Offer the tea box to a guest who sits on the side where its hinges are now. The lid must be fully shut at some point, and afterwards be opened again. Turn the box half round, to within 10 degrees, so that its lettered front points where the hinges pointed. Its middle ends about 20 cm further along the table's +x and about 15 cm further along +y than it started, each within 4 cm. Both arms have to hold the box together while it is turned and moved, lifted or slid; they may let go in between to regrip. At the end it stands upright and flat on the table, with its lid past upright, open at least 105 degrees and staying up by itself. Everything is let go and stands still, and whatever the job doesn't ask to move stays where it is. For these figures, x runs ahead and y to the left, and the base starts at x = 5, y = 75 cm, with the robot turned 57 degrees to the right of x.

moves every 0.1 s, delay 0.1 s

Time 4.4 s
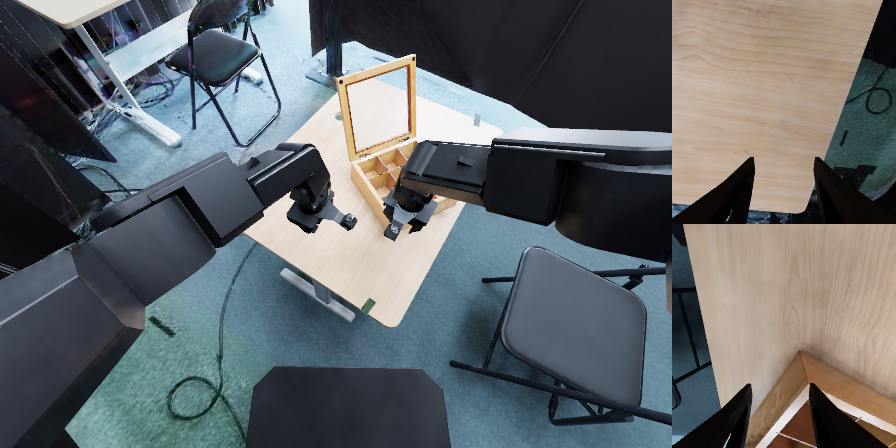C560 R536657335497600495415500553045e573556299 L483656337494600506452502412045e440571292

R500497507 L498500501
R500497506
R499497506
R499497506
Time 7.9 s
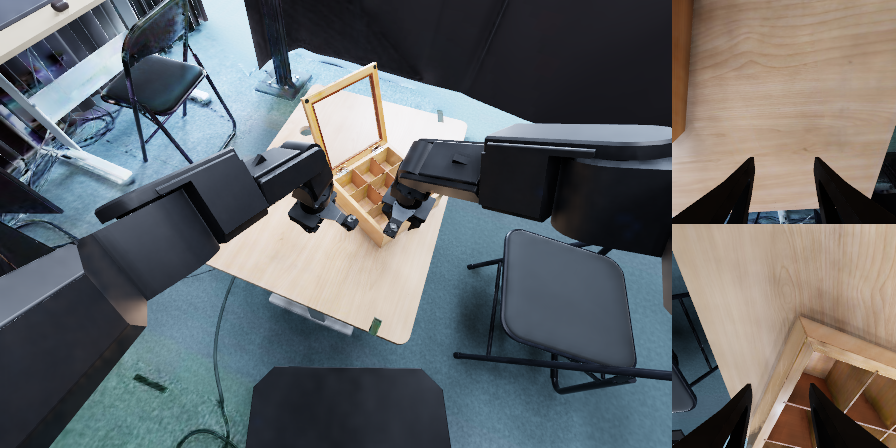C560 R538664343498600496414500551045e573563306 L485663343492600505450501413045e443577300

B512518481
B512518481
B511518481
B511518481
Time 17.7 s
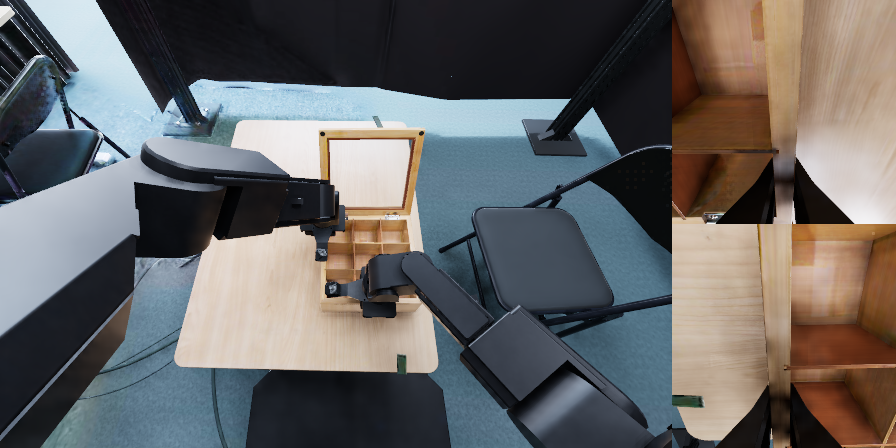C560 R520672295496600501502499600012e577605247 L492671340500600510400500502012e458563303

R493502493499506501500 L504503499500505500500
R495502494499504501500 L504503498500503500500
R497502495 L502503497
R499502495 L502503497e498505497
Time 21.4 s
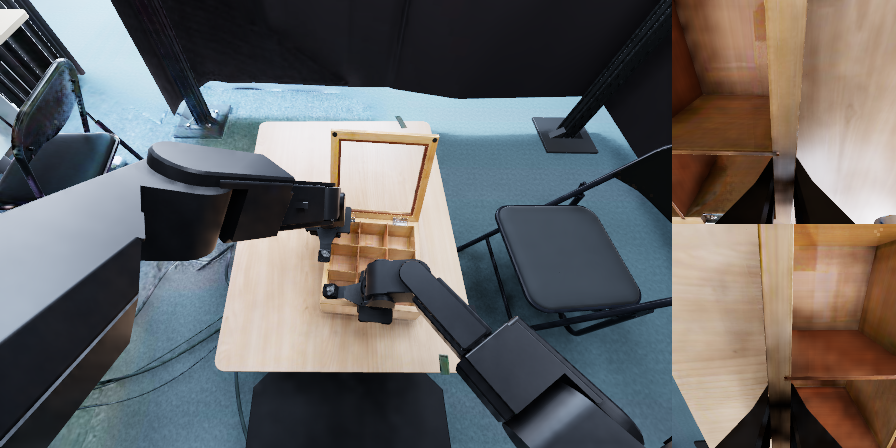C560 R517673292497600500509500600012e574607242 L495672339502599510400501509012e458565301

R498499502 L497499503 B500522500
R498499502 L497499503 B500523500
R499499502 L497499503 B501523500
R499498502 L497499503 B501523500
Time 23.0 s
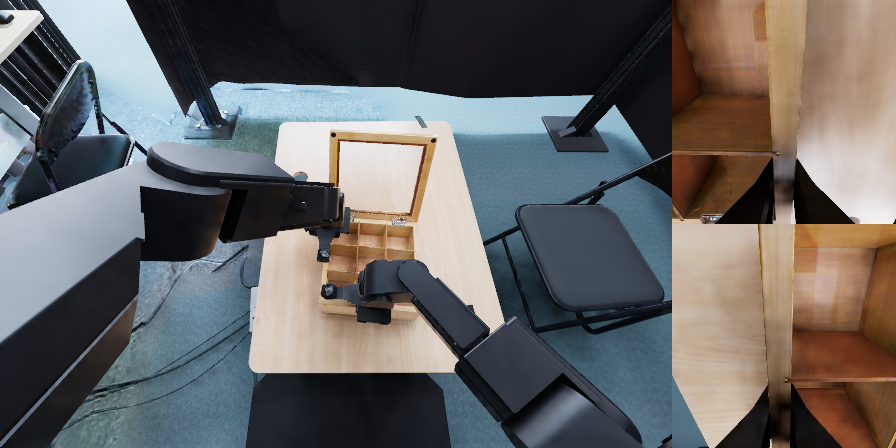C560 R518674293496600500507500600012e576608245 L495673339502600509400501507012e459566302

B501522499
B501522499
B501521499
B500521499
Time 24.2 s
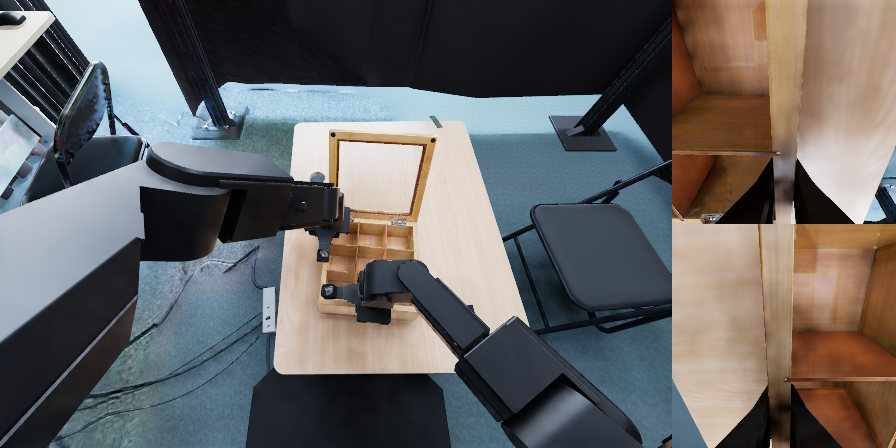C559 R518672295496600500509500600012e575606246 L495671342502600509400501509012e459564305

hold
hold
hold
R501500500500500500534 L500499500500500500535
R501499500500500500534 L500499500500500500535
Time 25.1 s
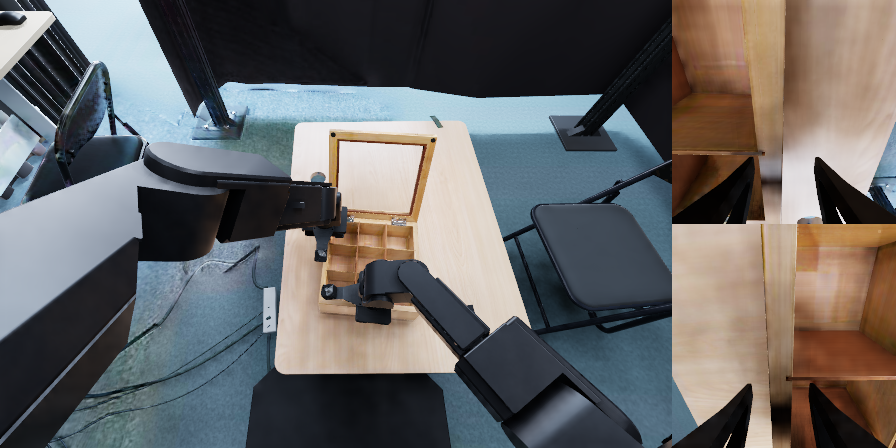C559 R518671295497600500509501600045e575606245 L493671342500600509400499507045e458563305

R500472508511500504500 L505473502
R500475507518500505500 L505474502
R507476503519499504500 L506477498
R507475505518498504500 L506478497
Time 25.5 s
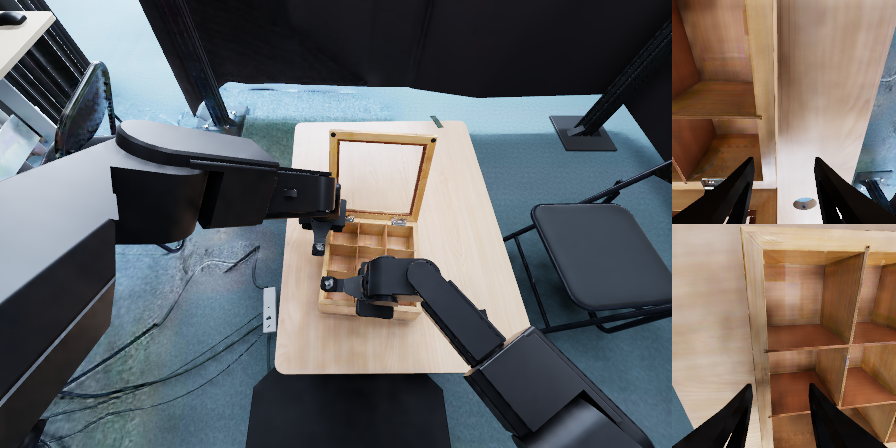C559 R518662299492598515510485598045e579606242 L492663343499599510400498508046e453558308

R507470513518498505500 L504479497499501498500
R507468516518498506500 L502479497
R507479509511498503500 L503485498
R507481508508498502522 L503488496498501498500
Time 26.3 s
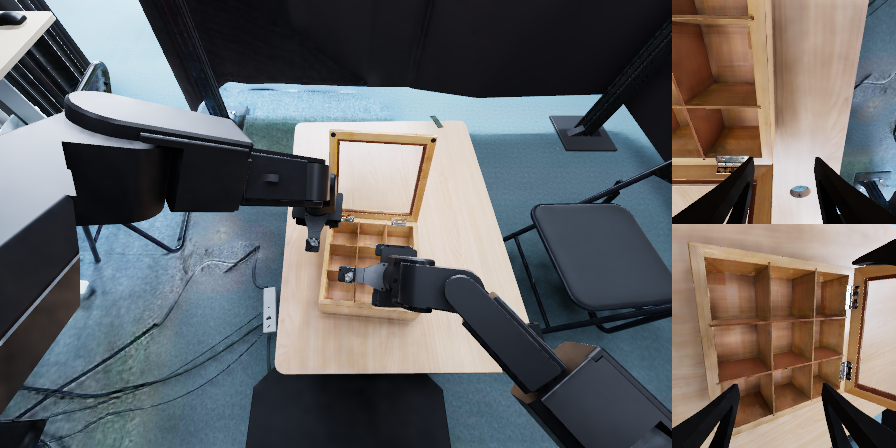C559 R522644308480587546509455589065e592602239 L490654339499600508400499508046e446551310

R512466533508500503500 L498491492
R510468532506499503500 L495492492
R509470531504499503500 L493494490499500499500
R512469533504500503500 L493496488
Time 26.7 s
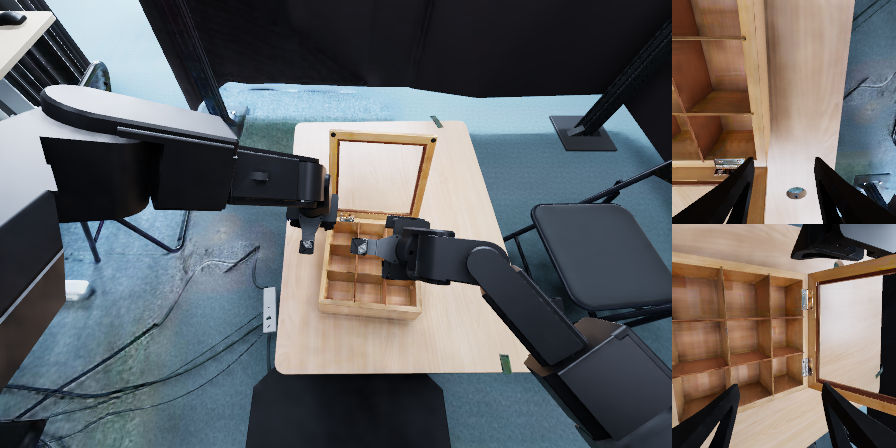C559 R525634319475582551510450586065e595599245 L487652336499600506400499509046e442550310

R512472534502499503500 L493496488498501499500
R513476534 L492496486
R515478537501500501500 L491496487
R514481536499500502500 L490497486
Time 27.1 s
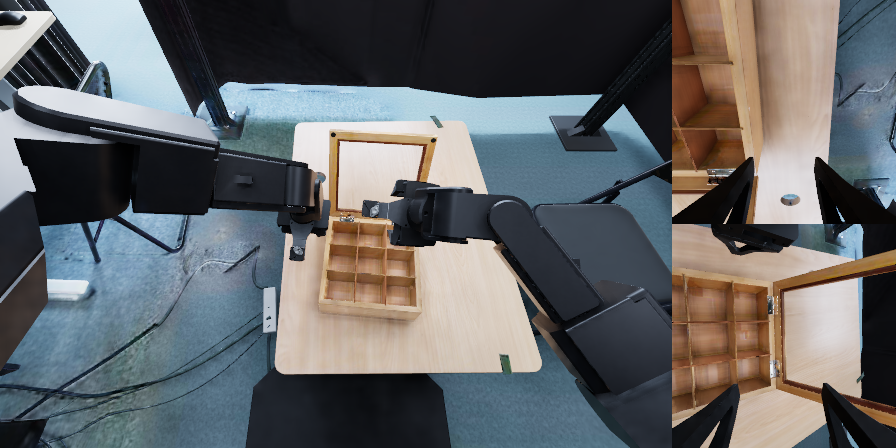C559 R527623331469579552510448585065e597595254 L483652332500600504400499509046e436549309

R515484536497500502500 L489498484498500499500
R514484538497501502500 L488499481
R514487539496501501500 L486501479
R512490539495500502500 L485502476
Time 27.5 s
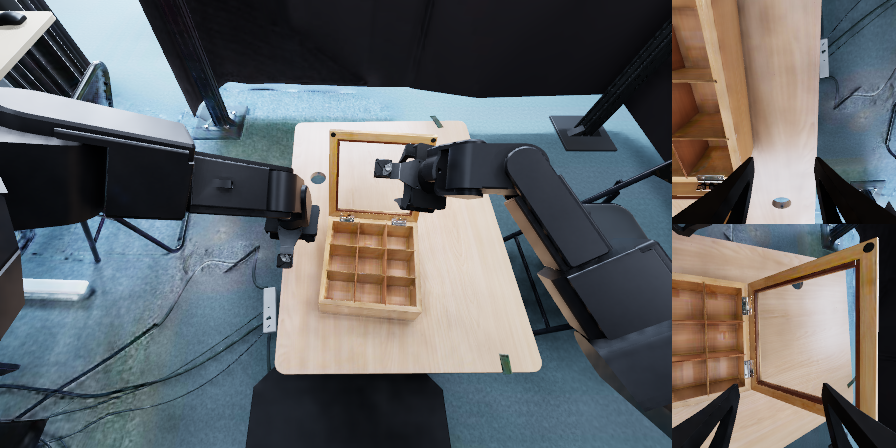C559 R531615343465580549509451587065e598589265 L478651328500600504400500508046e430549307

R510492538495500502500 L485503475497501499500
R509495526496501501500 L492504478496501499500
R506500520496500501500 L493505480497501500500
R502502518496499502500 L494504481
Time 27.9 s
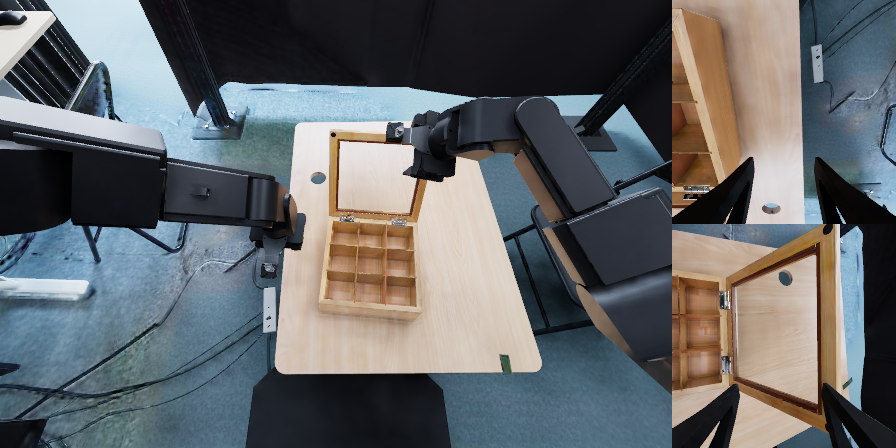C559 R535613355462582544509456590065e598582276 L472651323500600503400500508046e423548305

R504500521497500501500 L492505481e487507491
R502500517497500500500 L492505482e488507491
R502504513497500499500 L496504484
R501503511 L500501488
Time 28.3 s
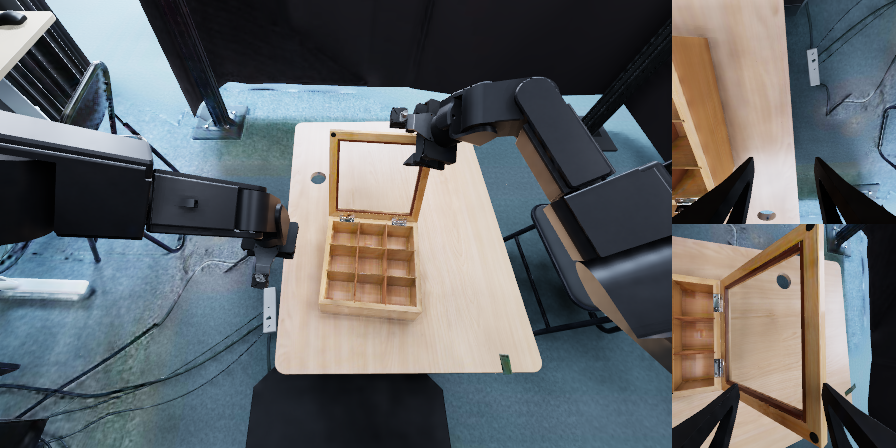C559 R536612360460582541509459591065e597578280 L468652319499600503400498509046e420549303

R501502510498500499500 L500500490
R501501509 L499501489
R500500510498500500500 L498502489
R501501509 L498503489
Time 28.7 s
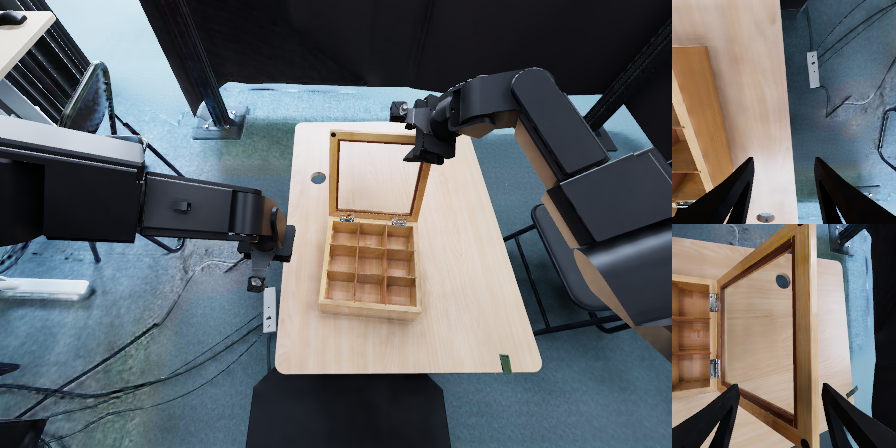C559 R536612363459583539509461592065e596576283 L466652317499600503400499509046e418549302

R501501507 L500502491
R501501504 L502502492
R499501502 L503502492
R499500502 L503502493
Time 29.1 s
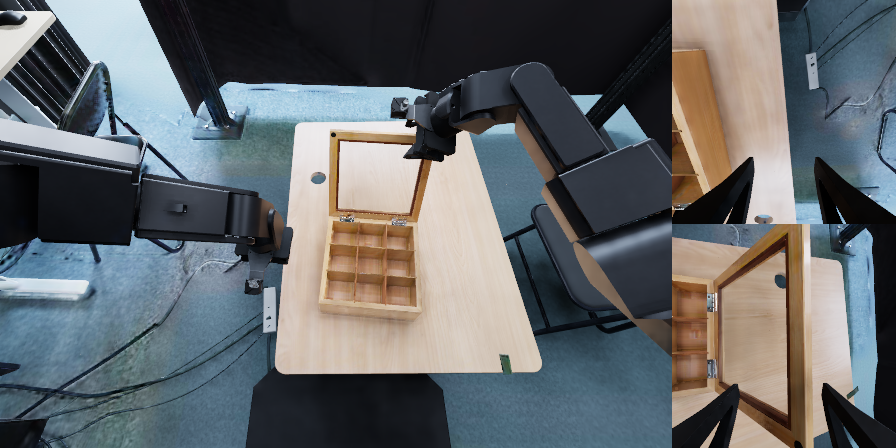C559 R536612365459583538509462592065e596575285 L465652317499600502400499509046e417549302

R499500502 L503502493
R499500502 L502502493
R500500502 L502501494
L501500497
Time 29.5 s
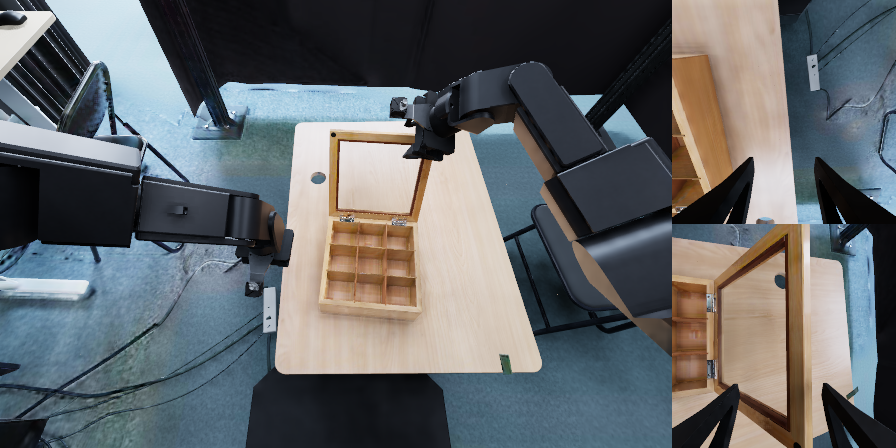C559 R536612365459583538509462592065e596575285 L466652315500600501400500509046e417550302

hold
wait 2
R501509503
R502518506
R502526506
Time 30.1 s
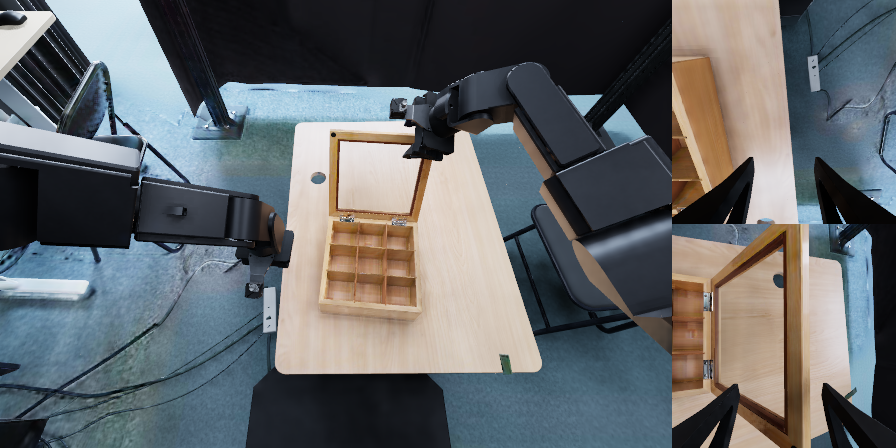C559 R536614366459583538508461592065e595574286 L466652315500600501400500509046e417550301

R502527506
R501522505
R502517504
R501509500
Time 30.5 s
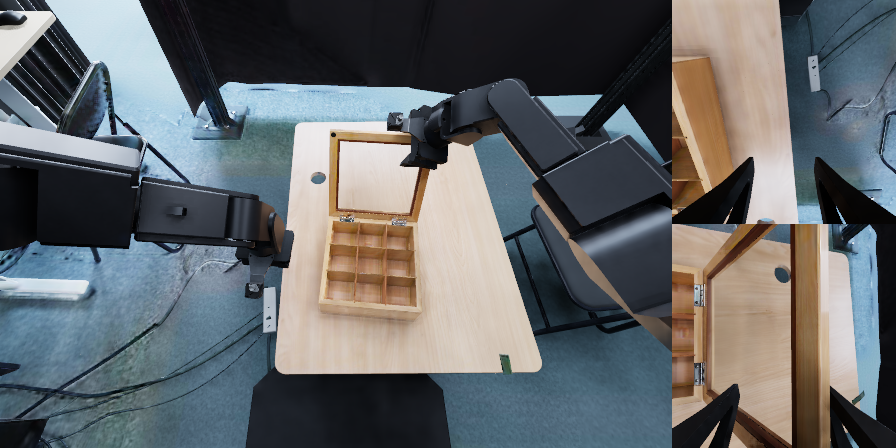C559 R537623369459583538508462592065e594573287 L466652315500600501400500509046e417550301

R500503495
R498497487502500501496
R496494480504499501500
R493491470505498502492
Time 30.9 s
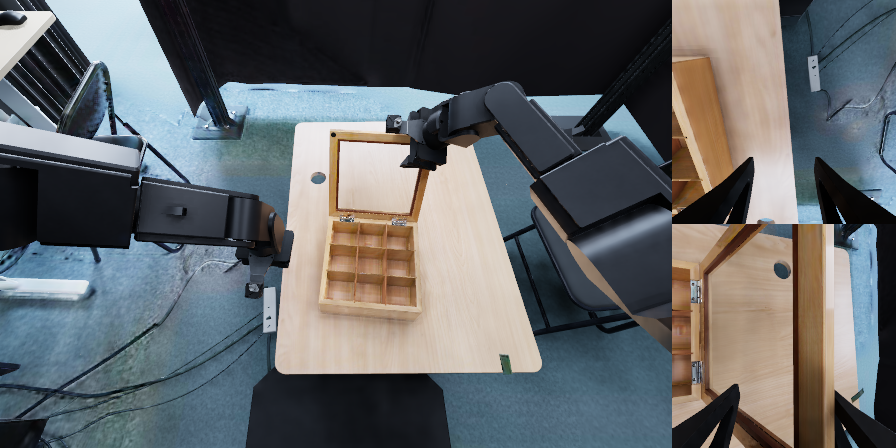C559 R536623368461583540508460591064e594574286 L466652315500600501400500509046e417550301

R498491466505499502494
R497490461506499502490
R497490457506498501493
R497493467504498501500
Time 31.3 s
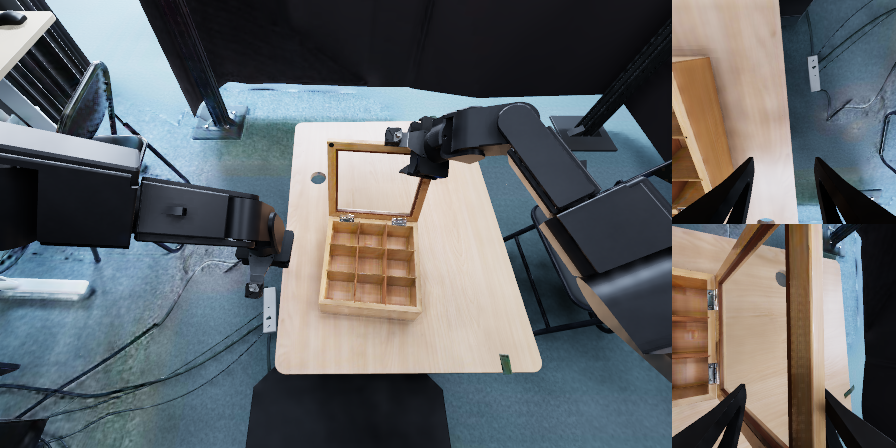C559 R535619358461580546509453588052e598581276 L466652315500600501400500509046e417550301

R498494467504499501495
R498492465505499501495
R497493461505498501500
R497497459505499501500
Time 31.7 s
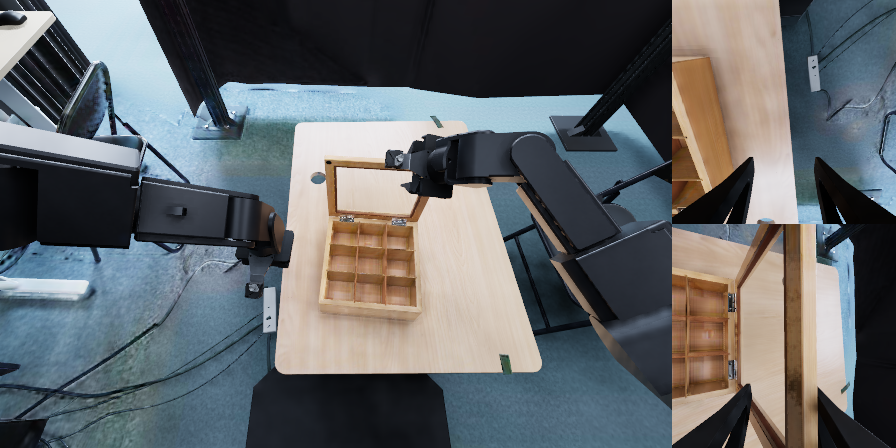C559 R534617346461577550507448585046e602586266 L466652315500600501400500509046e417550301

R497496459506499501500
R499499459506499500500
R499504461506499500500
R498508460506499500500
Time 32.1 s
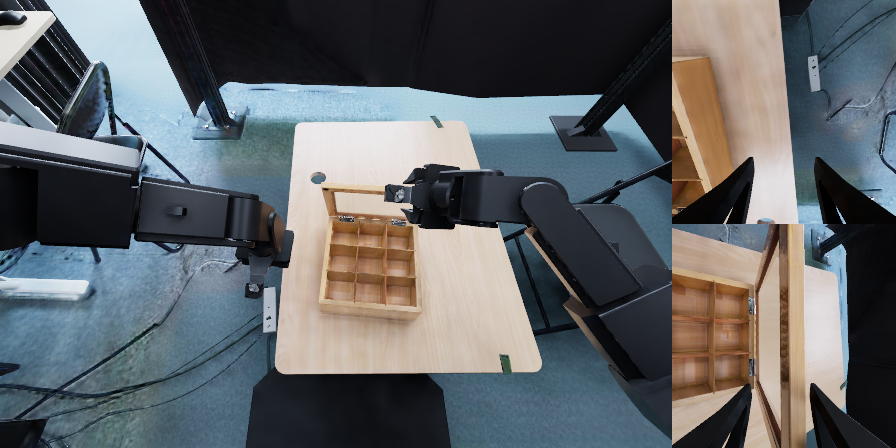C559 R533617333462573556508442581046e605590254 L466652315500600501400500509046e417550301

R497511461504498500500
R497515463504498500510
R497517466506499500510
R497519466503499500506
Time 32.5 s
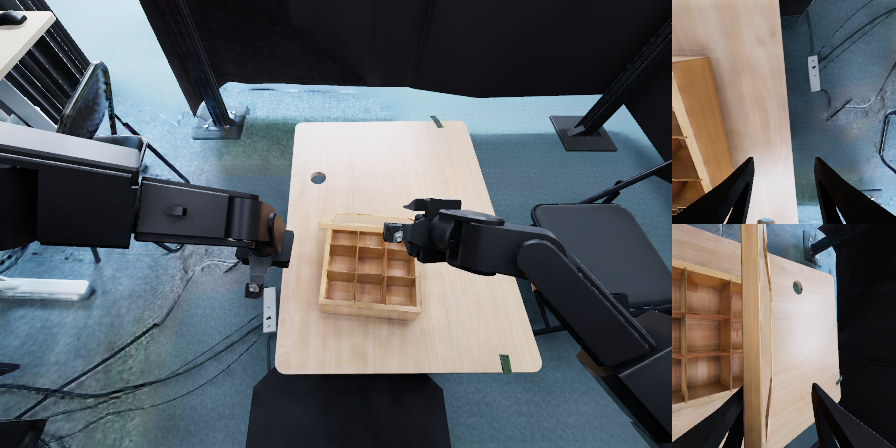C559 R532622322463568563507434575052e607593242 L466652315500600501400500509046e417550301

R497524466502498500509 L505500500
R499523473505499501509 L510499500
R500525472503499500506 L513499499
R501533472501499499508 L521499498
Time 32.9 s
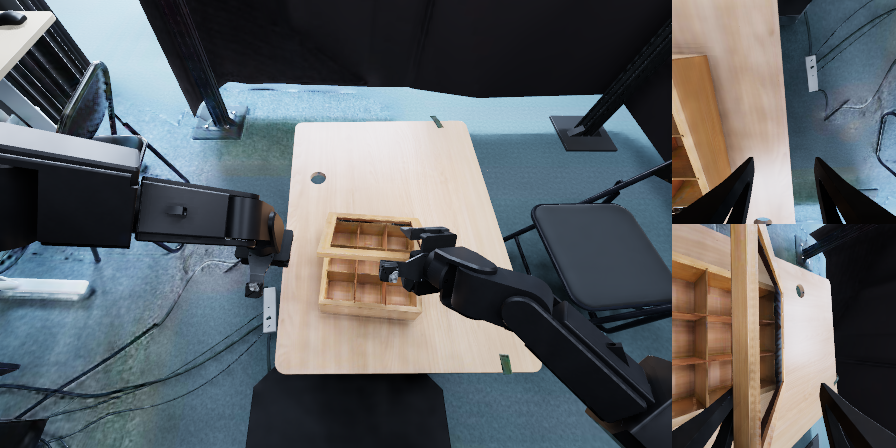C559 R530630313461562568507429570062e608594232 L466652315499600502400499508046e418550301

R502536476503500499507 L528499497
R503533480 L526499497
R503537480500501499500 L527499497
R503535485504500499500 L528499497
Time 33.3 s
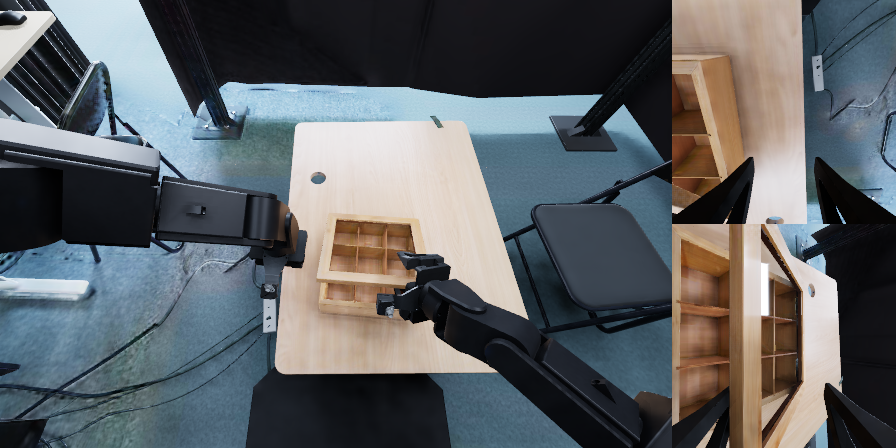C559 R530640306462559571505424565069e608595225 L473652314499600502400499508046e422552303

R502532484 L528500498
R502530486499501499500 L529502499
R501525491502501500500 L527504499
R501520487 L529507499
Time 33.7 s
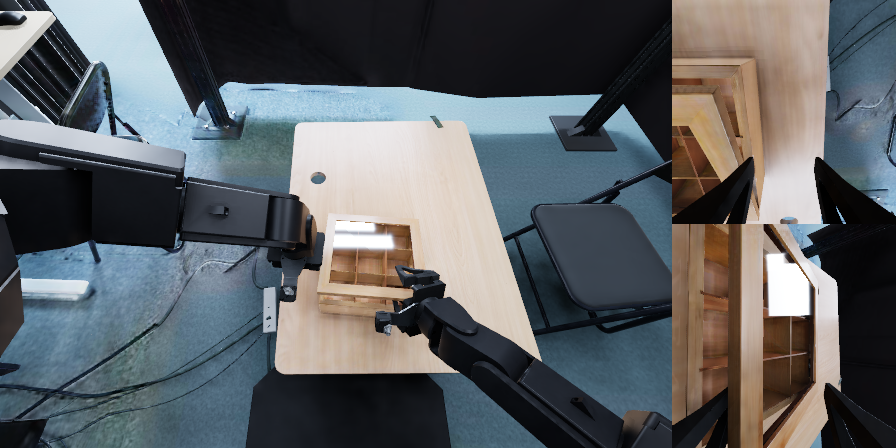C559 R531650303462555574505421561069e606596222 L482651313500600501400500509046e428555304

R502511485 L529508498
R501503488 L514506501
R500501485 L509508502
R499499483 L508509502
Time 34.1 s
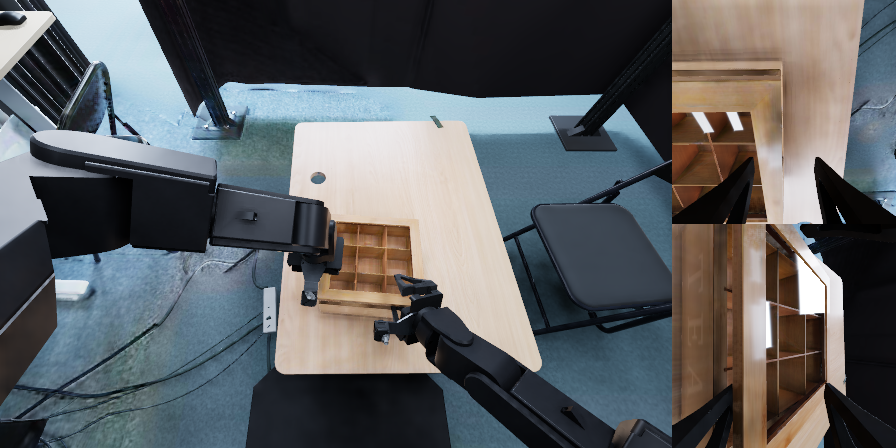C559 R531654300463555574505421561069e604597219 L490654312500600501400500509046e436559305

R498499480 L510510500
R497496483 L509507500
R497494488 L505506502
R498496487 L503505503
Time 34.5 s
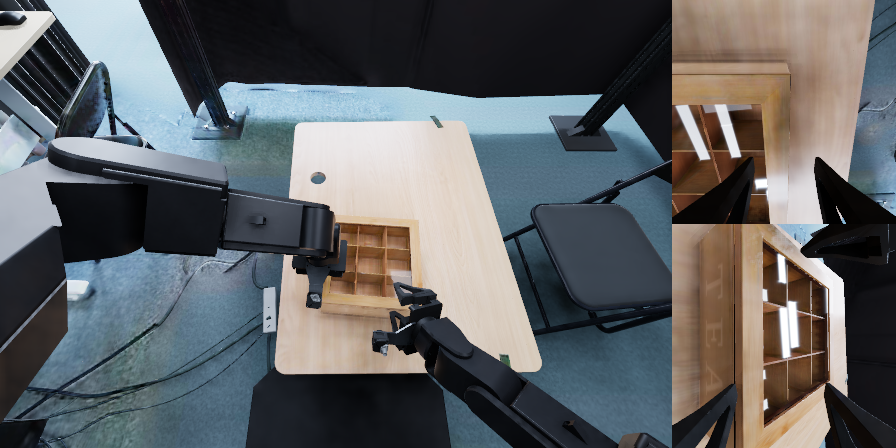C559 R530655296463556574505421562069e604597217 L492656311500600501400500508046e438560304

R499498485 L504506501
R499498484 L504506501
R500498486 L504506501
R501498489 L503504502
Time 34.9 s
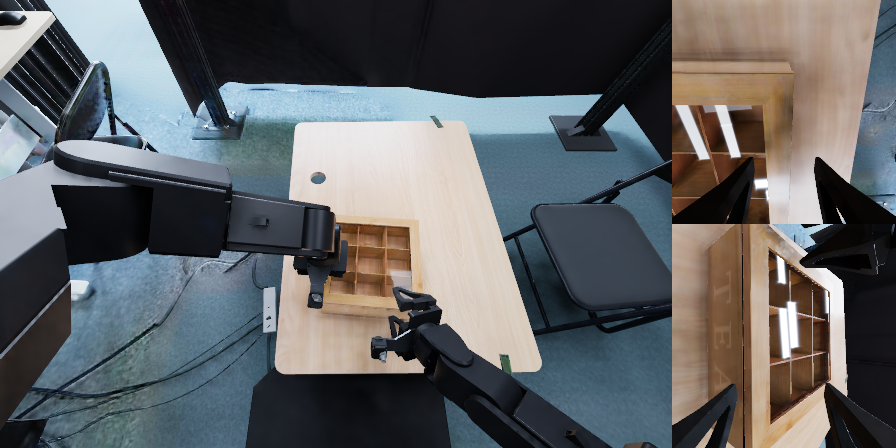C559 R529655293462555574506421562069e604597215 L493658312500600500400500508046e438561304

R501498492 L503502501
R501498493 L503501501
R501498493 L503501501
R501498493 L503501501
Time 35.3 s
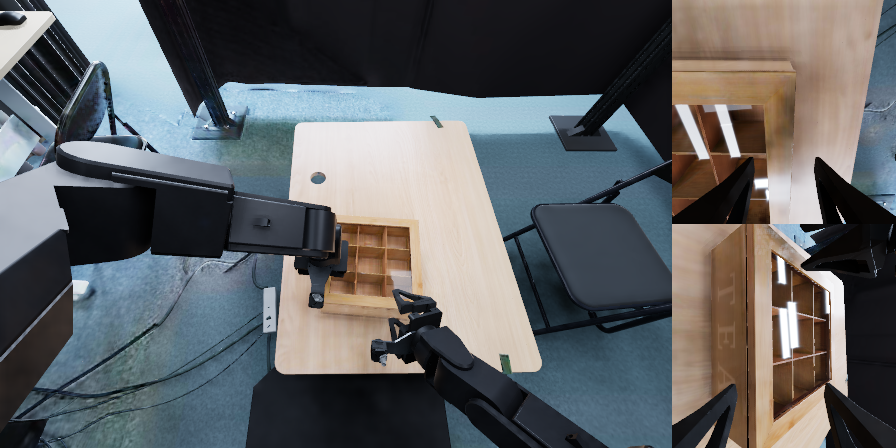C559 R529655293462555574506421562069e604596215 L493658312500600501400500508046e439561304

R501498493
R501499495
R501499498
hold
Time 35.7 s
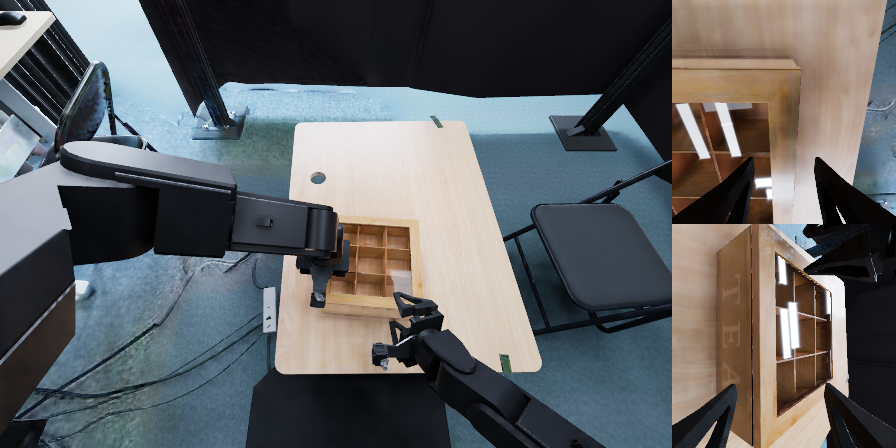C559 R529654291462556574506422562069e605596214 L494658312500600501400500508046e440562304

hold
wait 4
L500503500
L501505500
L500506499
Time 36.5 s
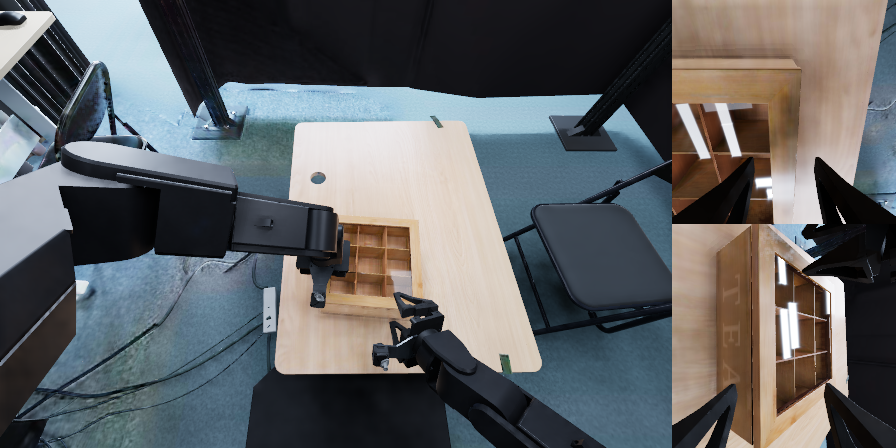C559 R529654291462556574506422562069e605596214 L494659312500600501400500508046e440562304

L500506499
L499506500
L499506501
L500506501
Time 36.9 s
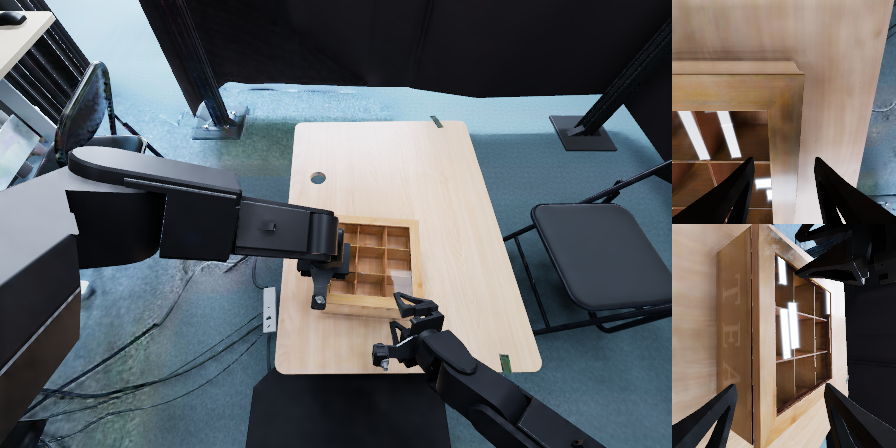C559 R529654291462556574506422562069e605596214 L494661312500600501400500508046e441563304

L500506500
L500506500
L499506500
L500500500
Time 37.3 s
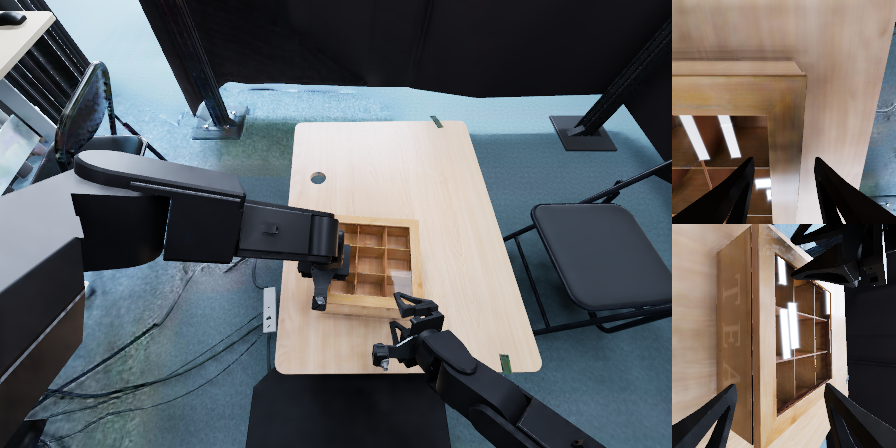C559 R529654291462556574505422562069e605596214 L494663312500600501400500508046e441564303

hold
hold
hold
L501501500500500500489
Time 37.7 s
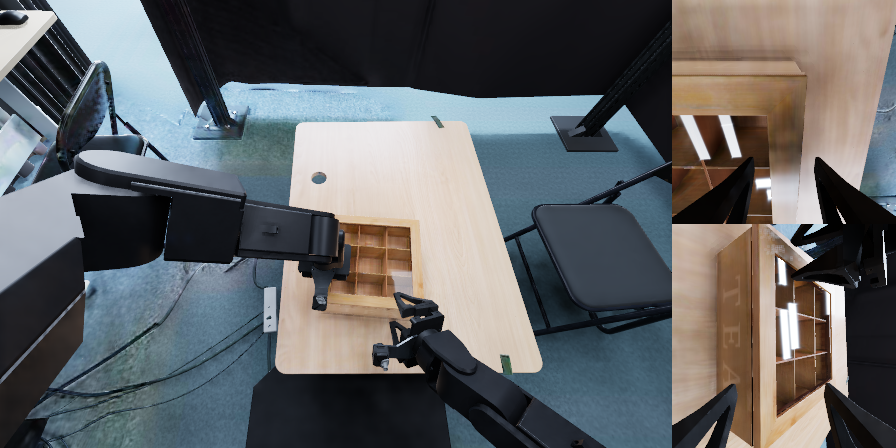C559 R529654291462556574506422562069e605596214 L494663312501600501400500509046e442564303

R500499500 L501501500500500499489
R500498501 L499501500500500500460
R500498502 L496501500500500501466
R501497503 L499497500497500500478
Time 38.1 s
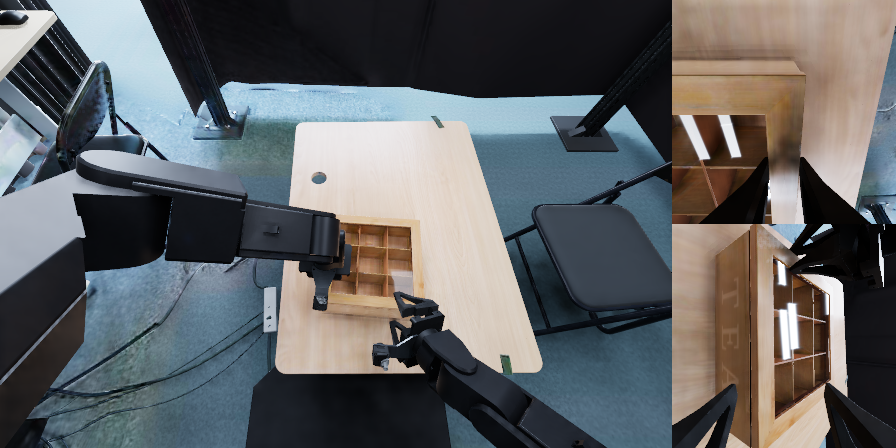C559 R529654291462555574506421562069e605596214 L495663312500600501400500509023e442564304

R501497504499500500500 L499493500494500500478
R501495505 L499485504490500501478
R501494507 L499480505487500501490
R501493508500500500500 L501476511488501501490
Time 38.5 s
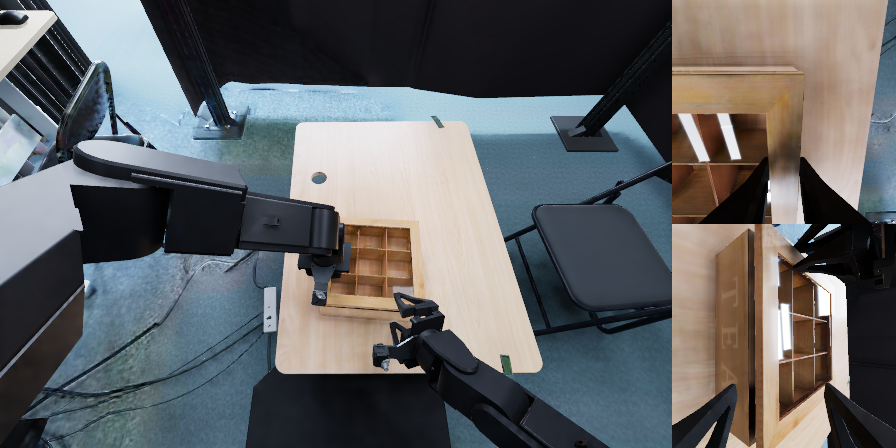C559 R529653290461557573505423563069e606595214 L494660311500599490400501508023e443561305

R502494508 L501476512487500501490
R502495519 L501483511493500501490
R503497527 L501492509
R504498532 L501496506
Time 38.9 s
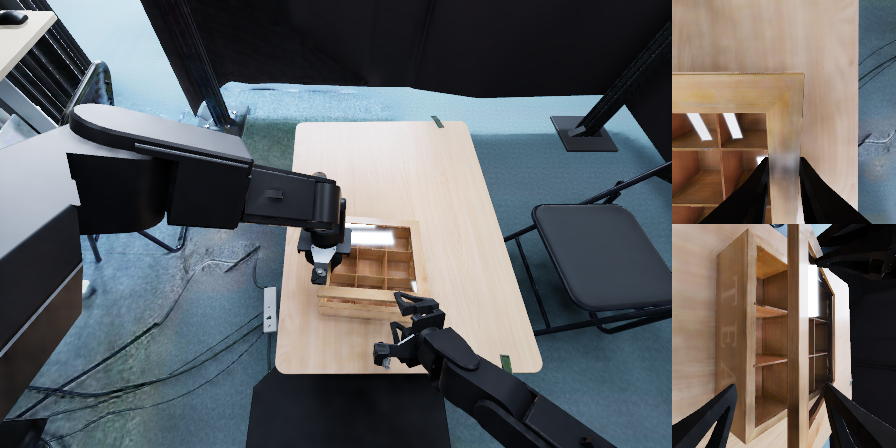C559 R529651293461557572505423564069e606595215 L494654312498597474400500509023e446554309

R504503526 L502496506
R504505516 L502496506
R502504514 L502496506
R501503515 L501496506
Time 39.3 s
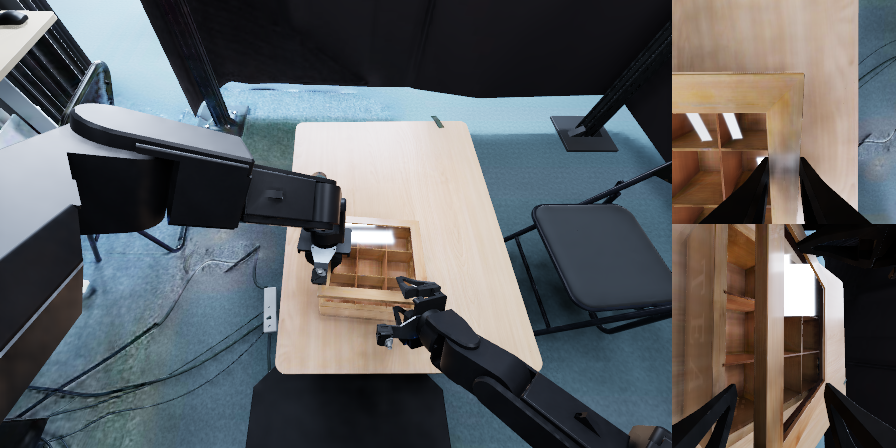C559 R531652298462557572504423563069e606595219 L494655312498597474400500509023e446554309

R501503517 L502496505
R501503516 L501496505
R501503515 L500497504
R501503515 L501498503
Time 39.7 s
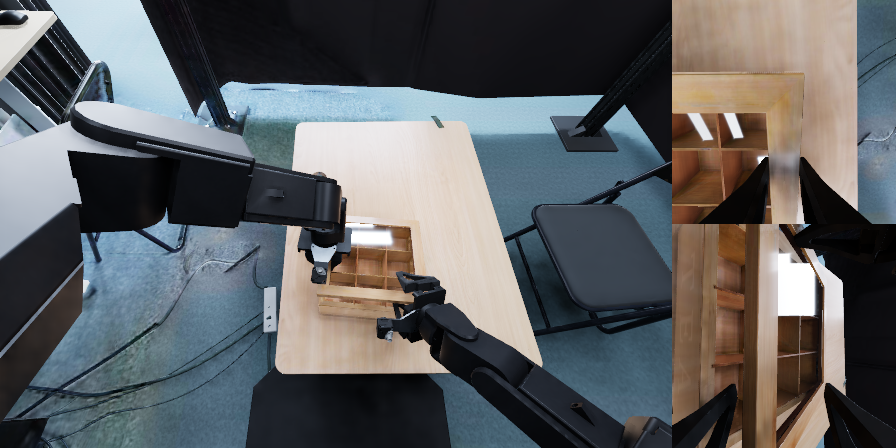C559 R531652301461557572504423563069e606596221 L494654313497597475400500509023e446554309

R501502514 L500498502
R500502510 L500499502
R499502507 L501499501
R499502507
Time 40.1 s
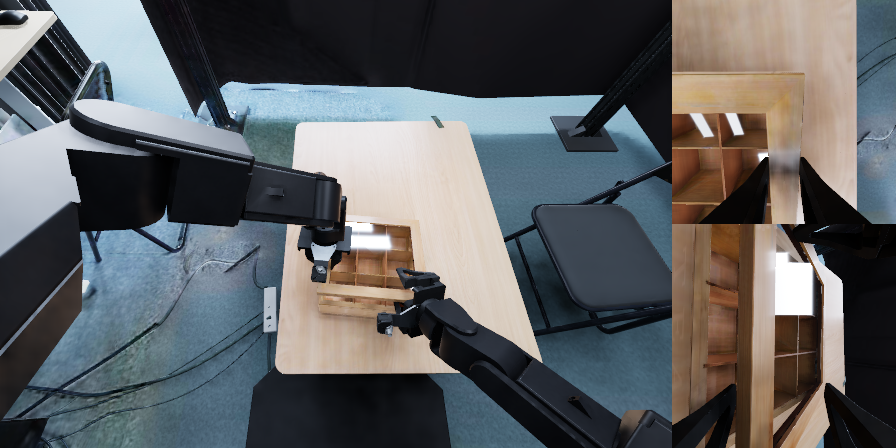C559 R532652303462557573504422563069e606596222 L494654313497597475400500509023e446553309

R500502507
R500502507
R500501506
R500500503
hold
